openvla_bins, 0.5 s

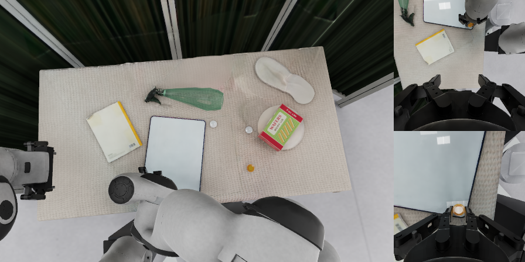R -192 206 938, 0 18 98, 7 98 -18, 27. L -399 108 671, -2 17 98, 6 98 -17, 85. Camera 985, 0 -17 -98

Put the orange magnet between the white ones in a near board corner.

127 128 129 128 127 128 139 147 122 138 128 127 116 138
